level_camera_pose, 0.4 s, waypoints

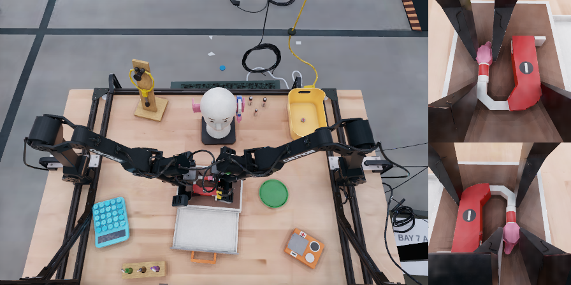R -17 974 297, -64 77 6, 8 -1 100, 18. L -67 974 273, 63 77 -6, -8 -1 -100, 64. Camera 1031, -1 91 40, 100 1 0
R496744324436577506508499600018 L483743318563577494492499400064

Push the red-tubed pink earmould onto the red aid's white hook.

R495743324436577506508499600032 L484743318564577495493499400024
